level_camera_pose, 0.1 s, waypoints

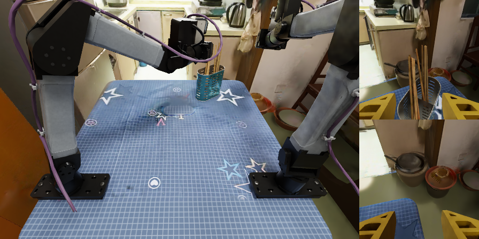R 371 211 746, 19 42 89, 98 1 -21, 39. L 88 202 652, 45 10 89, 89 -5 -45, 40. Camera 478, 0 66 76, 100 0 0
R593553436519542589598501479039 L522550413545510589589495455040

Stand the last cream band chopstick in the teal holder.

R593553436520542589598501478040 L519548409545511589589493455040
